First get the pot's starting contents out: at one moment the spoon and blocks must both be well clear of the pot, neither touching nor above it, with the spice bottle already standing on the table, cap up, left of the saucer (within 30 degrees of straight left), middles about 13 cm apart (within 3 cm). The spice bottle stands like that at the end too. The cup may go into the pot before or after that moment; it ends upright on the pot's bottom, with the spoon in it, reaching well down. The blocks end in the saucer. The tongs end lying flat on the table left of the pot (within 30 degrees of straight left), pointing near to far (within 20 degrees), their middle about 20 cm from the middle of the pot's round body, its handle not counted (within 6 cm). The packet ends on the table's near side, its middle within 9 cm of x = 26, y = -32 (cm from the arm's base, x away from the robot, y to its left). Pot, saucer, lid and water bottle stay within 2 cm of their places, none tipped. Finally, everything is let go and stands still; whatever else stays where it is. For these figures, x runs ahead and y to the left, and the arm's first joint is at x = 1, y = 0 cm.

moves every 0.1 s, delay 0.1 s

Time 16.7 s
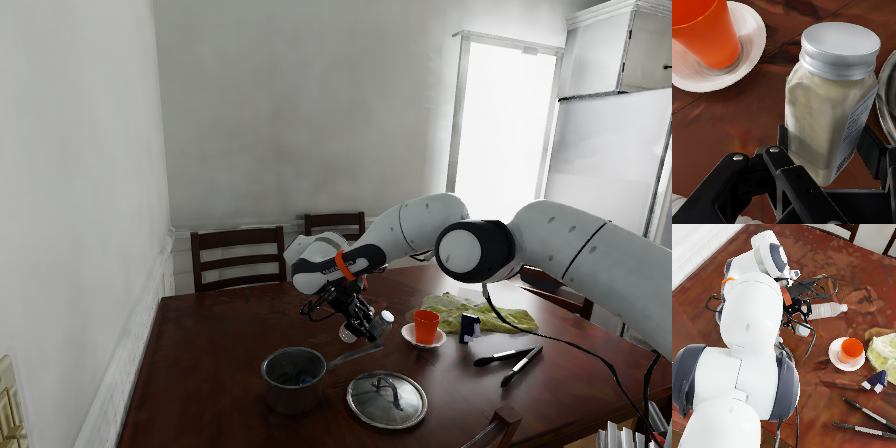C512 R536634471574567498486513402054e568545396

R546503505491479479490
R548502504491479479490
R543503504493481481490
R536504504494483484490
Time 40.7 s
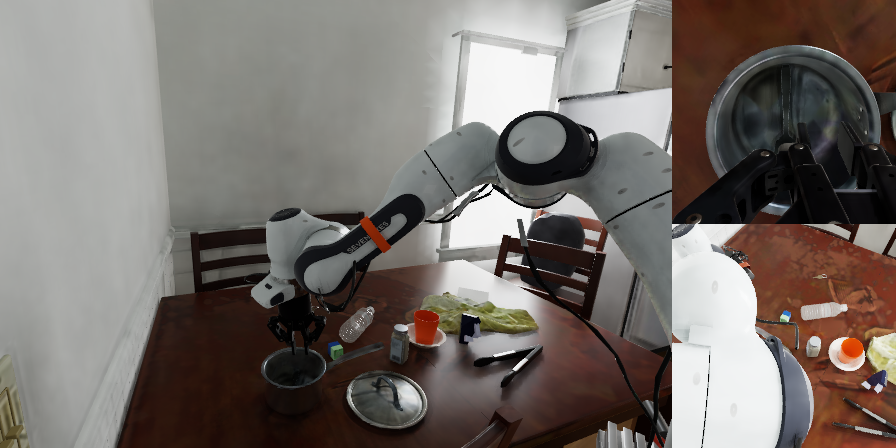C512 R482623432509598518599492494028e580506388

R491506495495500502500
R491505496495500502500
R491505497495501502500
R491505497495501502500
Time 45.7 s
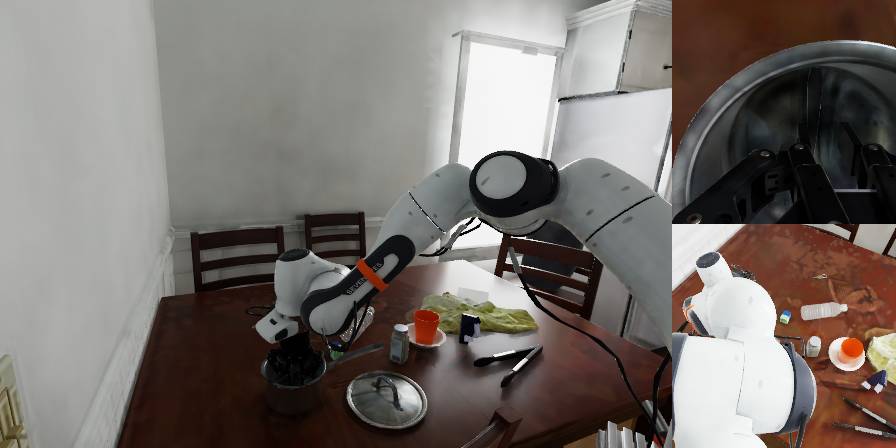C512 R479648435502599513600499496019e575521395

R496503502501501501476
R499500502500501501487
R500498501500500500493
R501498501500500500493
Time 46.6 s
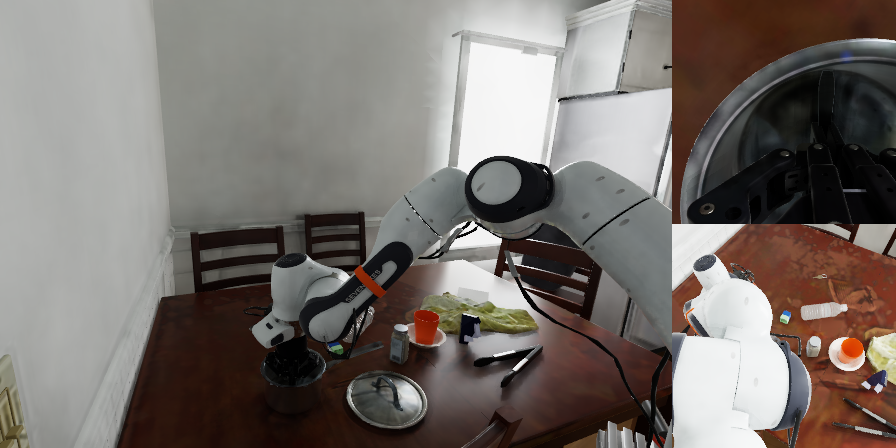C512 R477649436501598520600501495007e574521393

R513468496519499498493
R514461495520500498493
R517458494520501497493
R518457494520501497493
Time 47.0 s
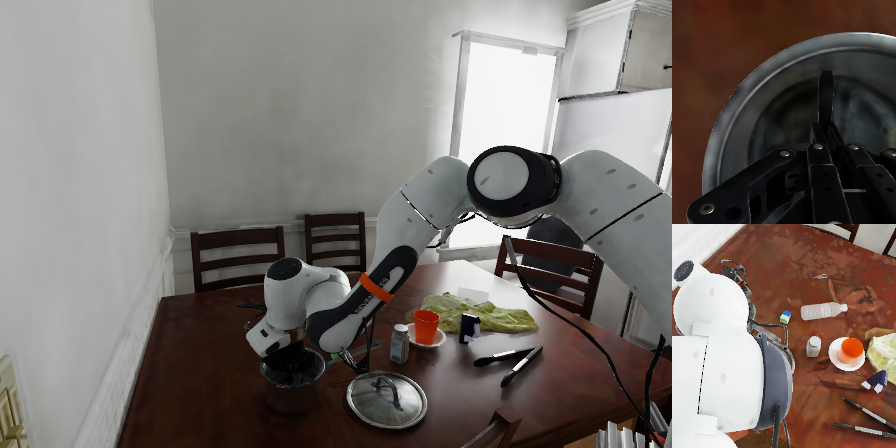C512 R476642436500592539600501496007e571515386

R520456494519501497493
R522455495519501497493
R523454496518502496493
R524452496516502496493
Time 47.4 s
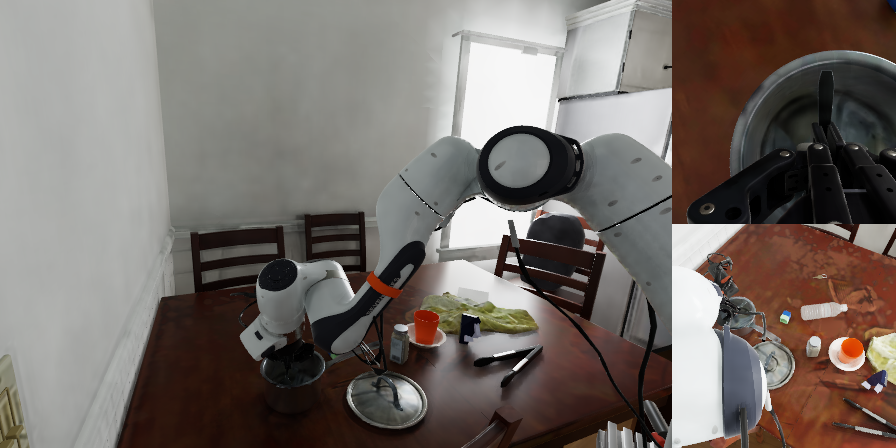C512 R475629436500582557600502497007e570506377

R524450496513503496493
R522453497510502497493
R521456499509502497493
R520468501506502497493e511478482
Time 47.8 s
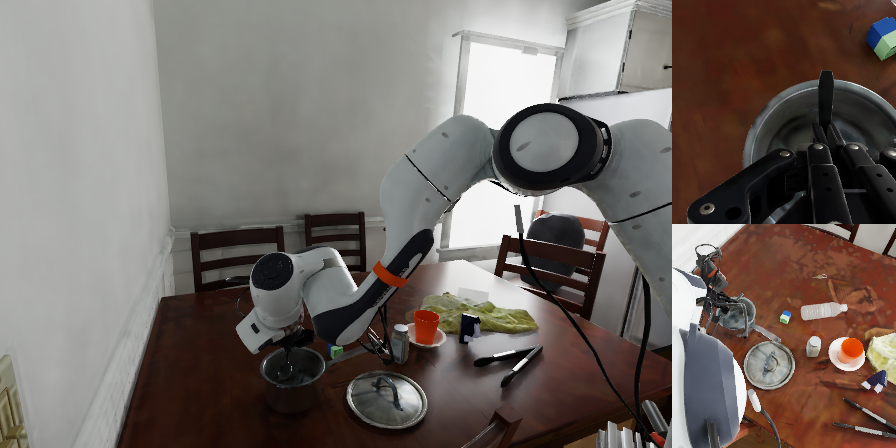C512 R475617436500576564600503497007e571501372

R518480501504502496493
R518490499502502496493
R518496497501503496493
R519497496500503496493
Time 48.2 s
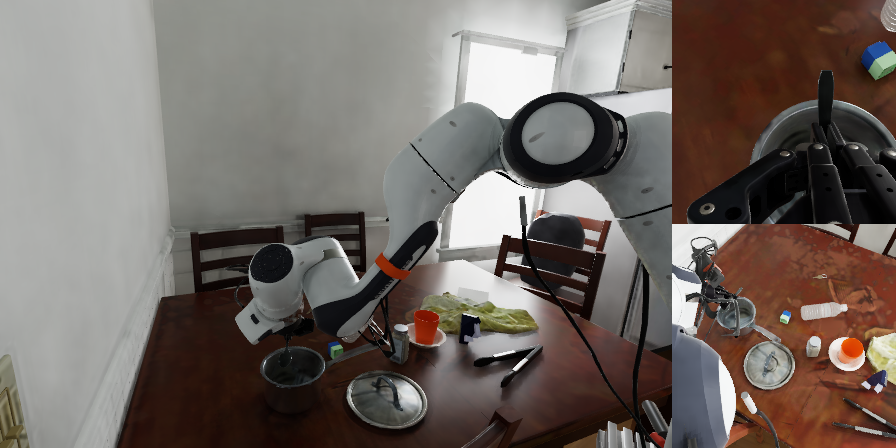C512 R475614437500575567600503498007e572499370

R518497496500503497493
R518497496500503497493
R518497496500503497493
R516496496500502497493
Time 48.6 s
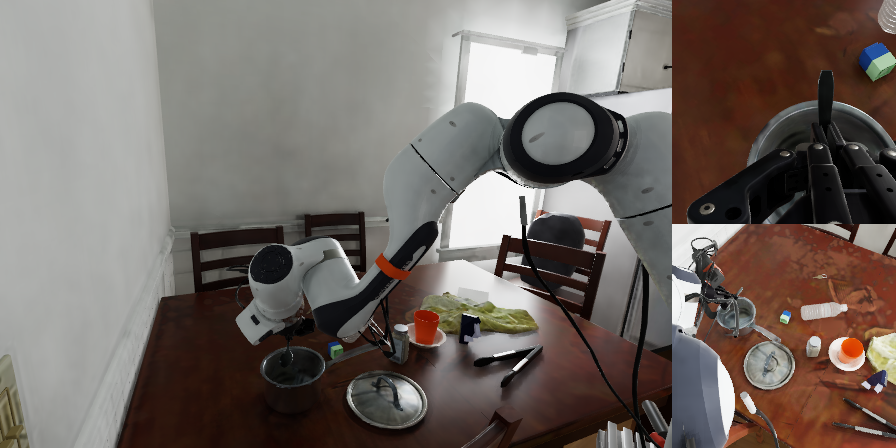C512 R477614437502574567600501497007e572499370

R512496496
R508496497
R504498498
hold
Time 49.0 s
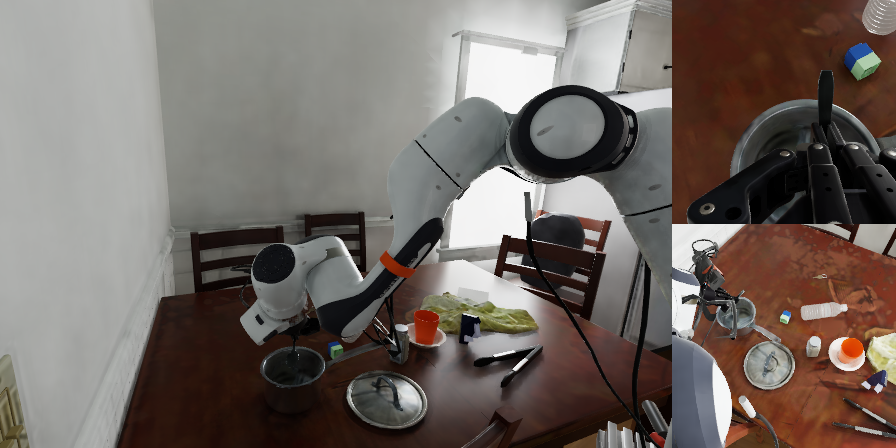C512 R479613436503574567600500495007e573497369

hold
R498502501
R498502501
R498502501
R498502501
R498502500
R497502500
R498501501
R498501501
R498502501
R498502501
R498501501
R498501501
R498501501
R502499504
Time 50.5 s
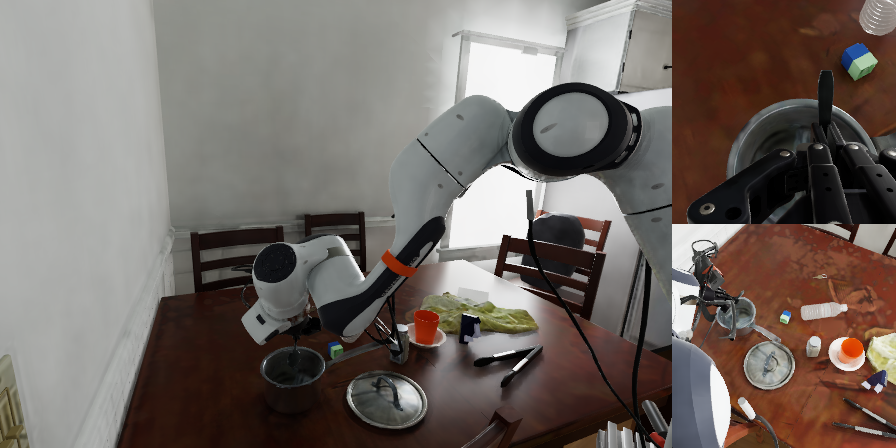C512 R480613436504574567600499496007e574497369

R507497507501501500493
R518492515503501500493
R528486521505502500493
R536481524506501500493
R542477525508501500493
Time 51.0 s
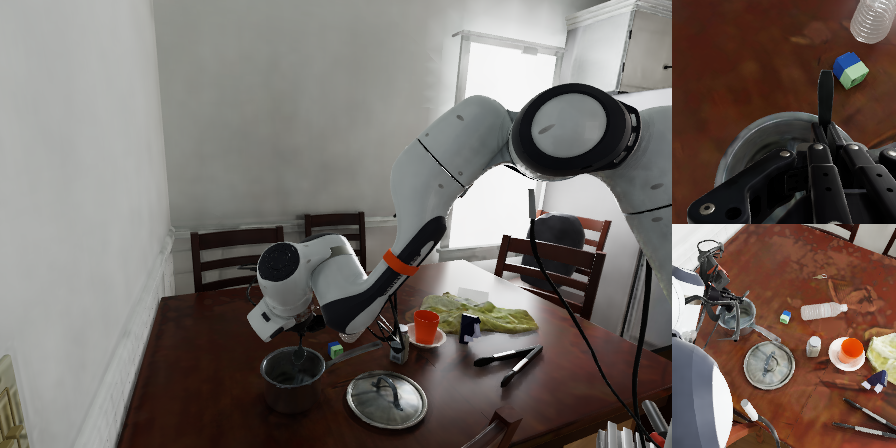C512 R486612443507572569600497493007e576495369

R544475524508500501493
R545476522508500502493
R545479520508500502493
R545481520508500502493
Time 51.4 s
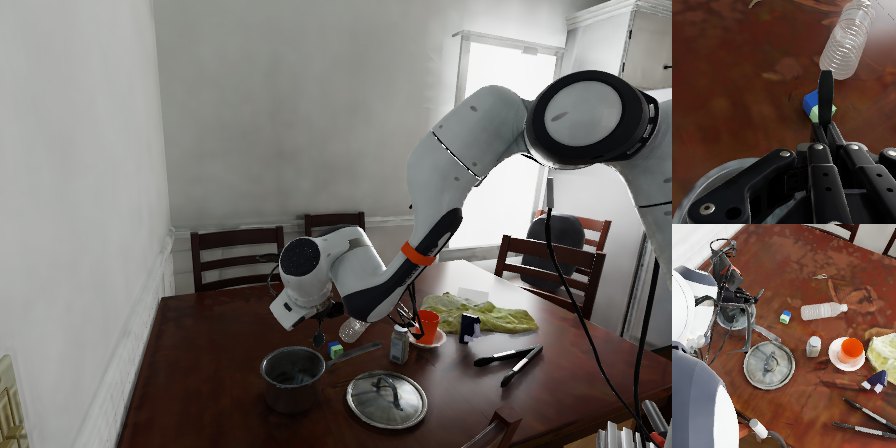C512 R498606452510566574599496491007e580491368

R544483519508500503493
R544485520508500503493
R544487520507500503493
R544488520507500503493
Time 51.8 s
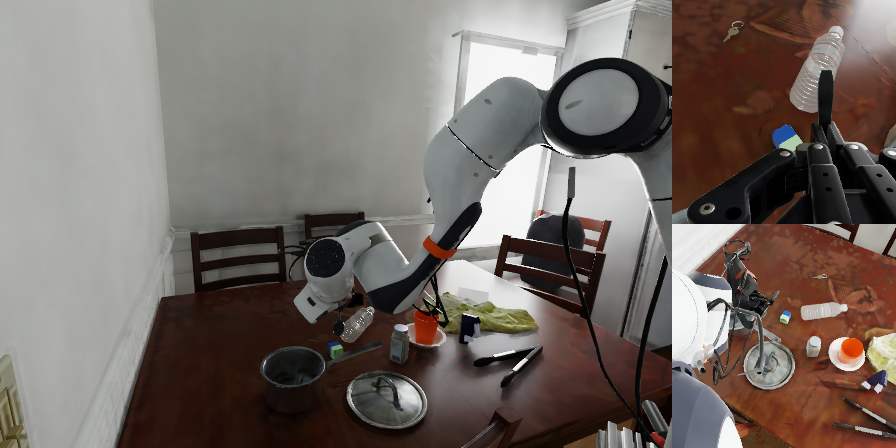C512 R509603459511561579599496489007e585488368

R544488520507500503493
R544489520507500502493
R543489519507500502493
R542491519507500503493
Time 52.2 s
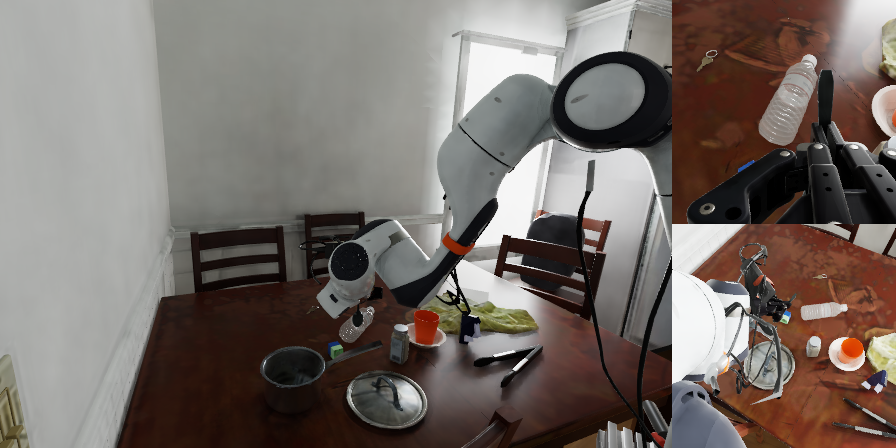C512 R521601468514554583599495487007e588486368

R542492519507500503493
R542493519507499503493
R542494519507499503493
R542495519507499503493
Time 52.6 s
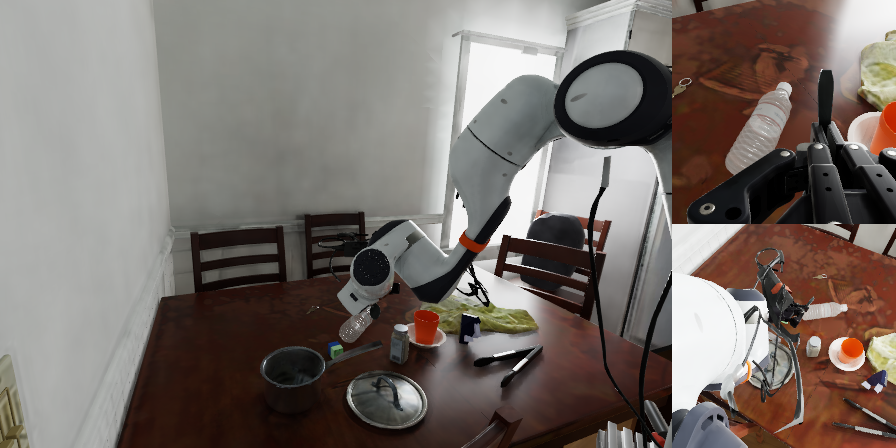C512 R535599477516547587599496484007e591485369

R541496518506499503493
R541497518506500503493
R540497519506500502493
R540498519507499502493
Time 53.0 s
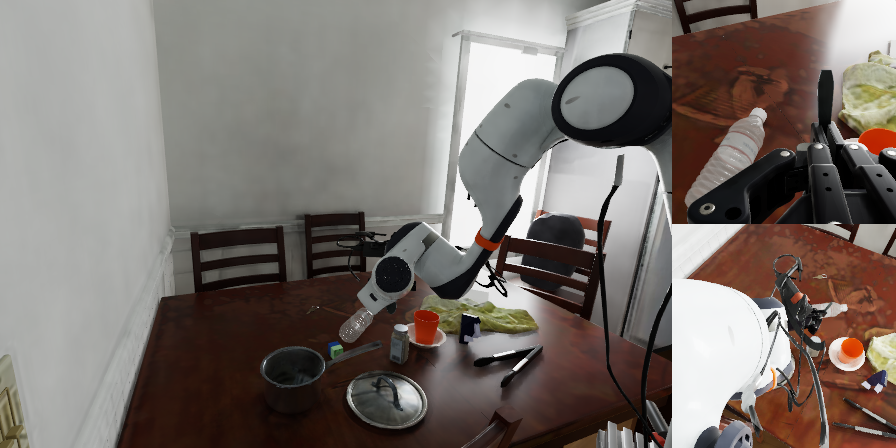C512 R546599484518541589598496482007e593485371

R540500520507499502493
R540504520507500502493
R540506521508500502493
R538509522508500502493
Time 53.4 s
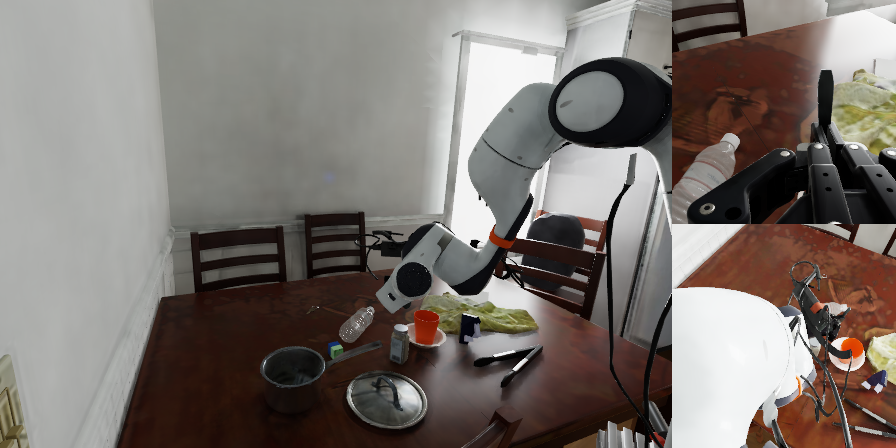C512 R560599493519534592598497481007e595486374

R538512523508500502493
R537514523507500502493
R533516522507500502493
R530517521507500502493
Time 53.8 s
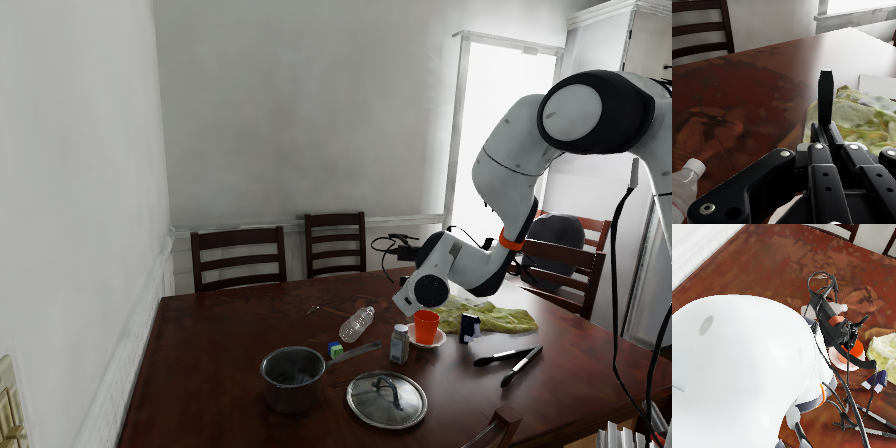C512 R573602500521528594598497479007e595488378

R517522515505499502493
R507527509503498503493
R499531504502498503493
R495532502502498503493
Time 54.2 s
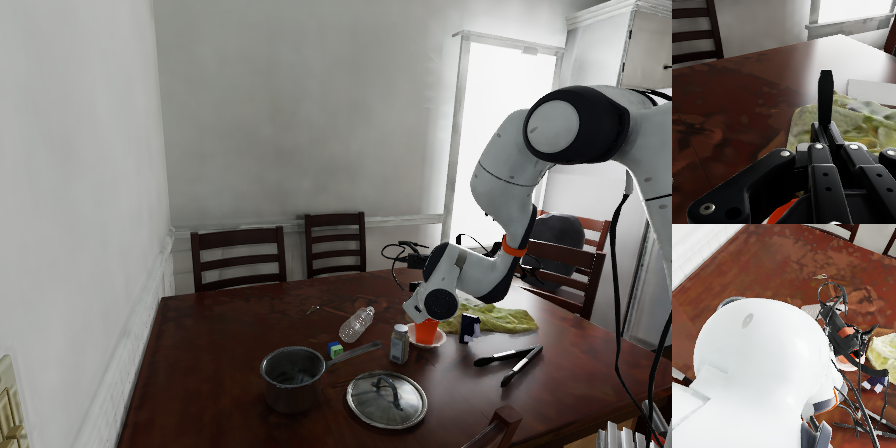C512 R578607502522525594597497478007e594492382

R494533501502498503493
R492533500501497503493
R491525500501497503493
R491522500501497503493e490514509
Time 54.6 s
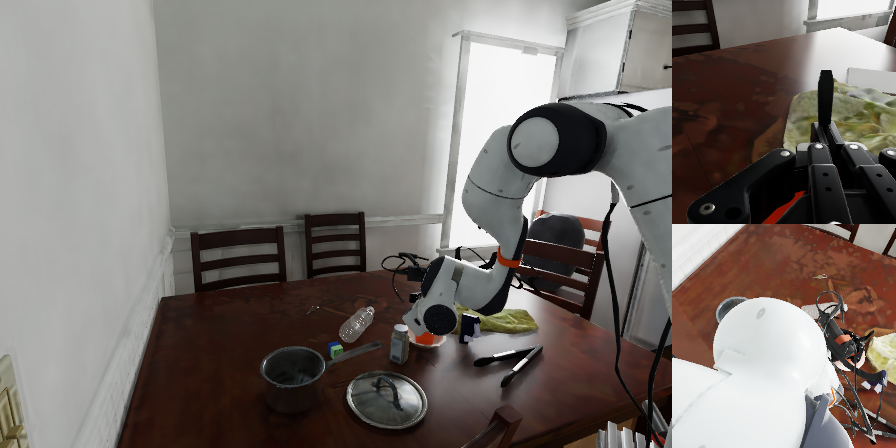C512 R578616502523525594597496477007e591496386

R492519500501497504493
R492515500501497504493
R494515500502497503493
R495514500502498503493
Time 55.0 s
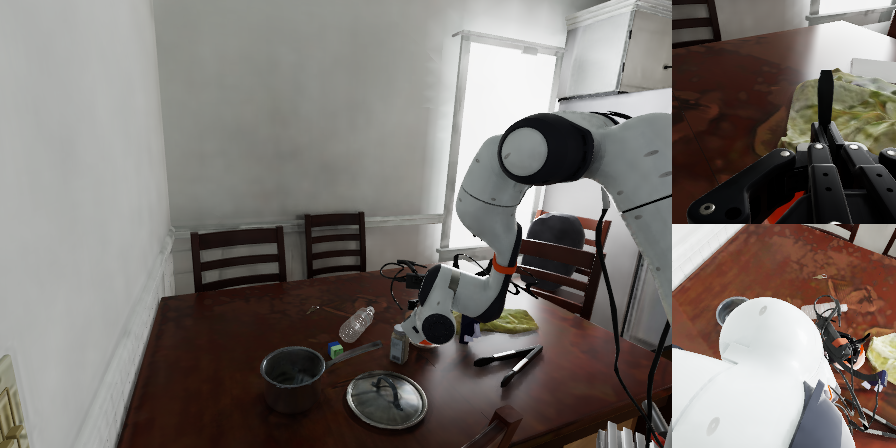C512 R577620501522525594597497478007e588499388

R495514500501498503493
R495511500501498503493
R495511500501498503493
R496511500501498503493
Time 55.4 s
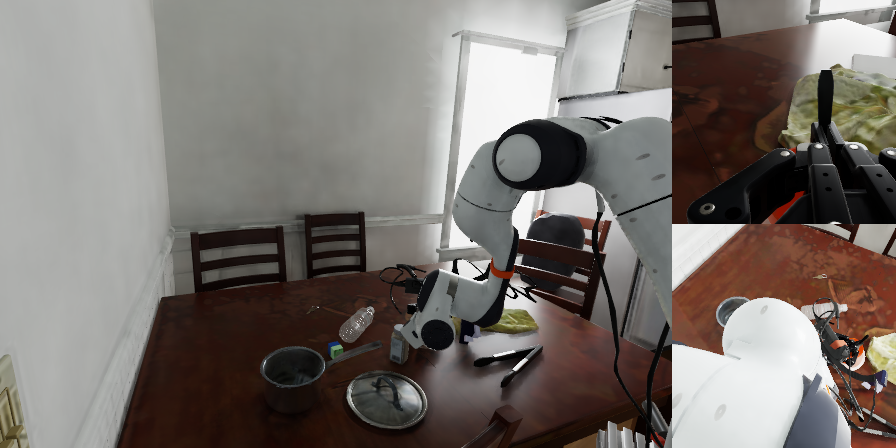C512 R577623501522525594597497478007e587501389

R496512499501498503493
R496511500501498503493
R495509500501498503493
R495507500501498504493
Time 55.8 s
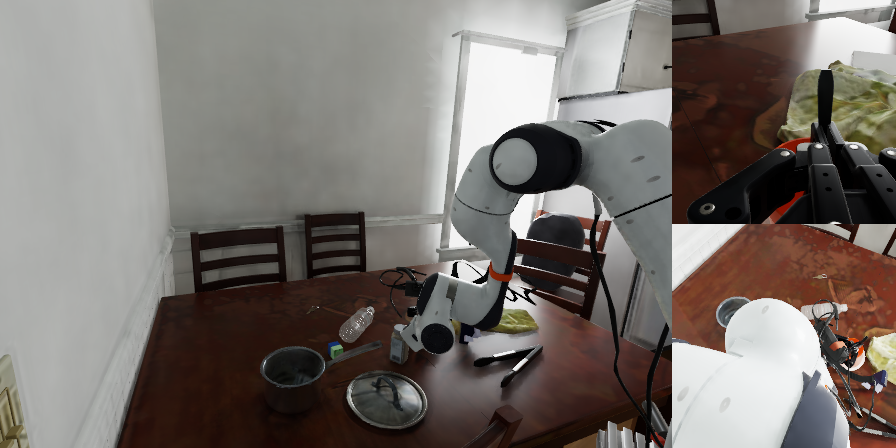C512 R577625501522525594597496478007e587502390

R495505500501498504493
R495504500501498504493
R495504500501497503493
R495504500501497503493
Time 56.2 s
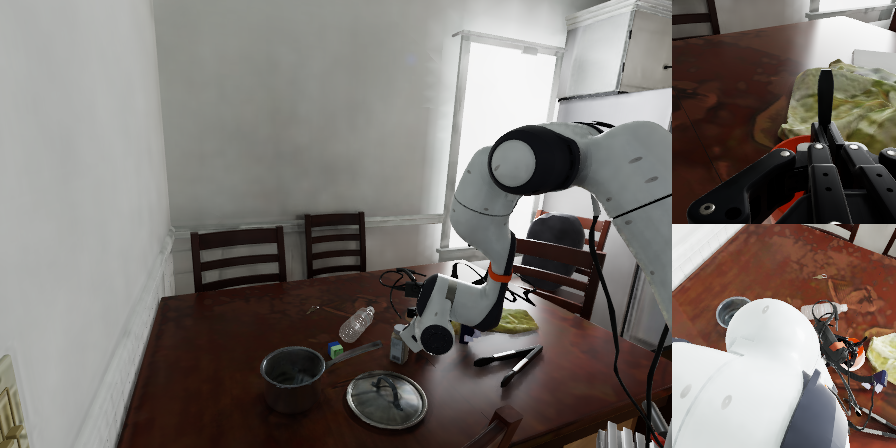C512 R576625501521525594598498478007e586503390

R496504500501498503514
R498503499501499502514
R499501499500499501514
hold
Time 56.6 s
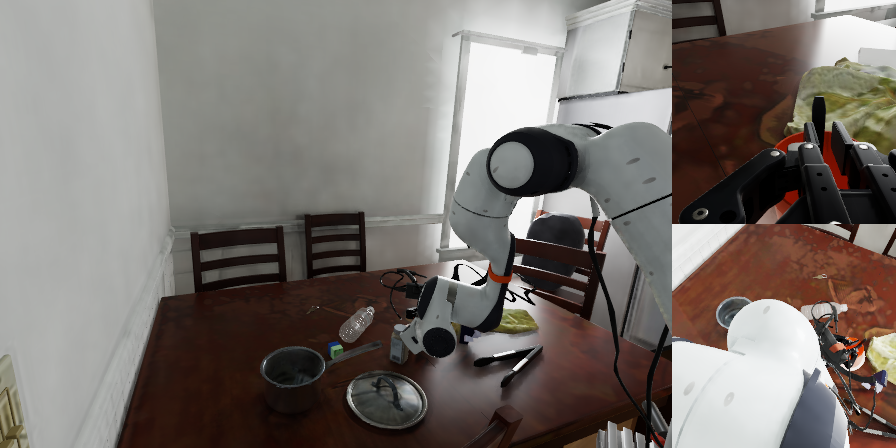C512 R576626501520524595598500480021e586503390

hold
hold
hold
hold
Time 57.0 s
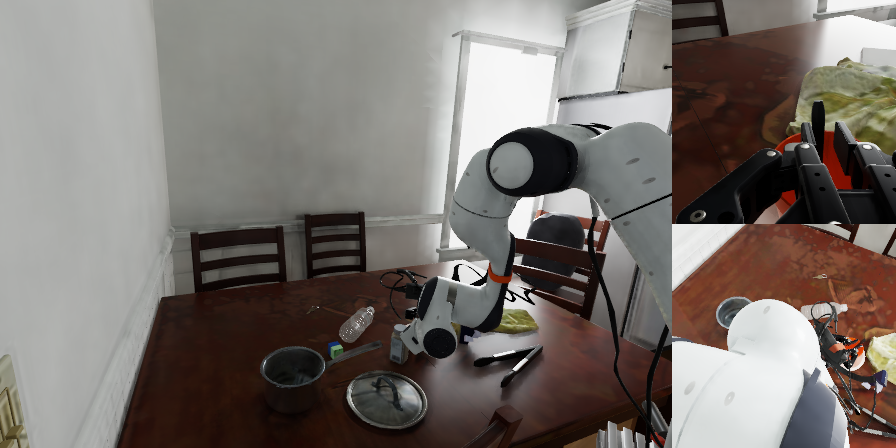C512 R575626501519524595598500480022e586503390

hold
R501497496
R500495493
R499489486
R498483479
R500479477495501501500
R502477476491501503500
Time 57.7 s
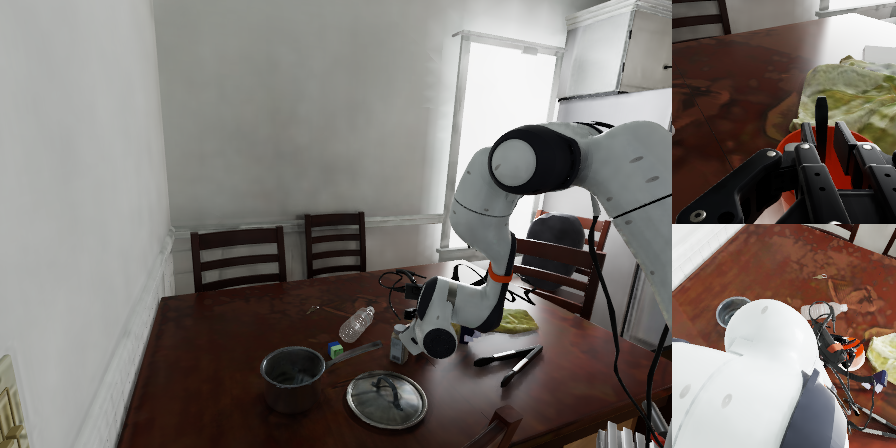C512 R574625498518525595598501481022e588501389

R505480480484502505500
R509484484478502506500
R513486488474503507500
R514487490472503508500
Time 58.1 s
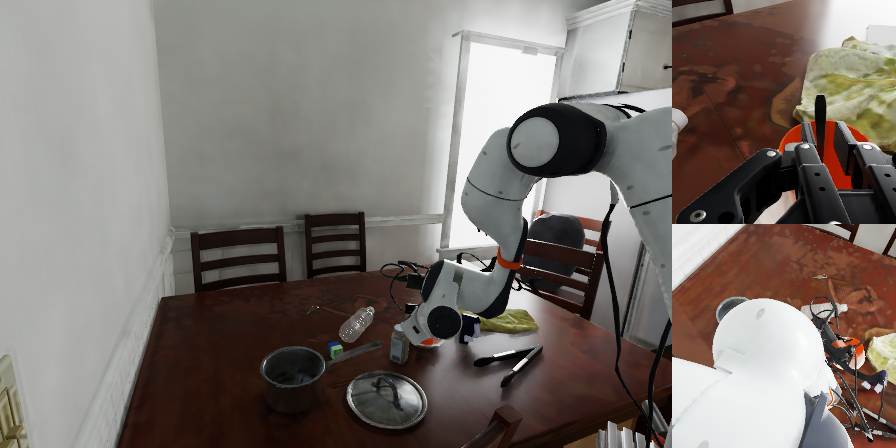C512 R575622494516546587598504480022e595493385

R511488492472502509507
R507489494472501510507
R504491495473500510507
R501492496473500510500
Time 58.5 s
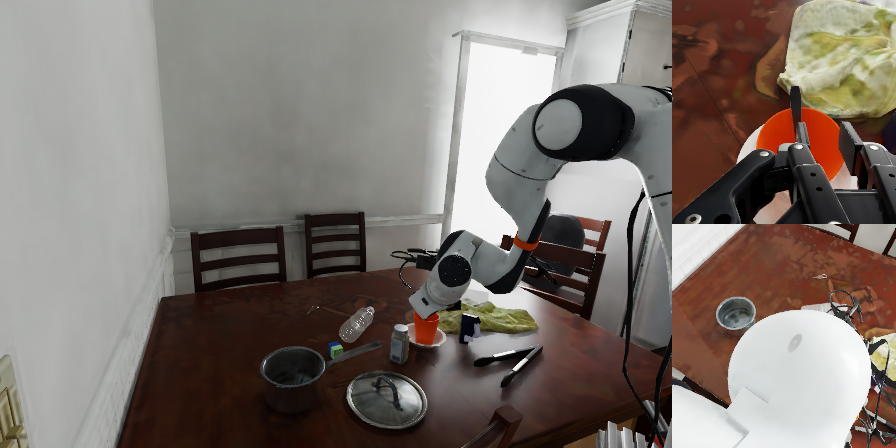C512 R579620492514567573597506475029e601489383

R498494496477499509505
R496493498481498508500
R496493498483498508500
R498494495486497507500
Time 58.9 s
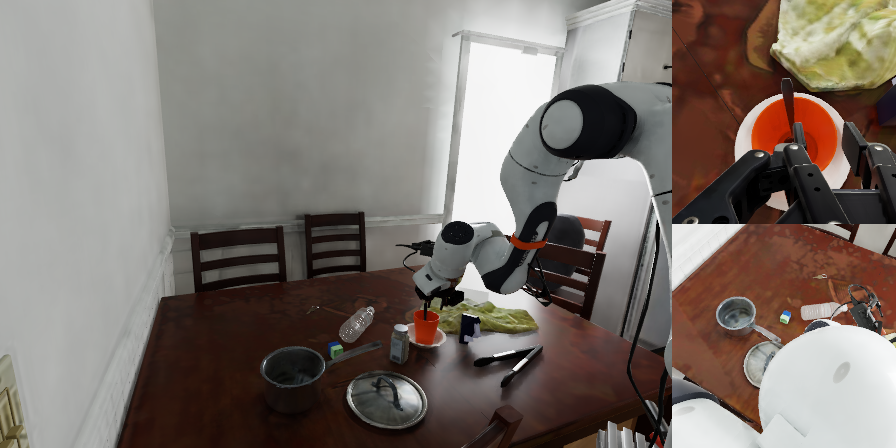C512 R579619492510582556596508472034e607488384

R500493492483497509500
R503491491481498509500
R504491491483498507500
R505490490481498507500
